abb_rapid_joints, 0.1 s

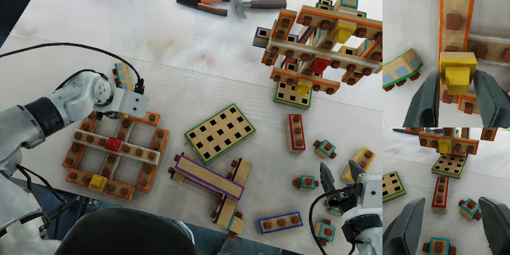R joints 27 -74 -17 -15 73 1 13, 296 -283 142, 91 28 -32, 29 -96 -1, 54. L joints -94 68 -98 9 -24 25 -53, 344 210 62, 21 -6 -98, -98 1 -21, 30. Camera 90 -33 687, 37 9 -92, 24 -97 0
T_ROB_R: MoveAbsJ [27.3,-73.6,-16.7,-14.9,72.7,1.2,13.4], vmax, fine, tool0;
T_ROB_R: g_MoveTo 54.4;
T_ROB_L: MoveAbsJ [-94.5,67.7,-97.9,8.6,-24.1,25.4,-53.4], vmax, fine, tool0;
T_ROB_L: g_MoveTo 30.4;

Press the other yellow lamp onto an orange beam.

T_ROB_R: g_MoveTo 55.6;
T_ROB_L: MoveAbsJ [-94.2,68.4,-97.0,8.1,-24.4,23.9,-51.7], vmax, fine, tool0;
T_ROB_L: g_MoveTo 0.0;
